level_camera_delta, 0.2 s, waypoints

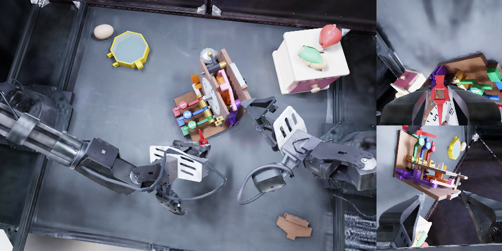R 128 493 139, -56 62 55, -49 -78 39, 67. L 26 597 87, 61 71 35, -79 53 31, 22. Camera 718, -1 97 23, 100 1 0

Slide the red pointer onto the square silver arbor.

R500500500500500500501 L488504522518515503490
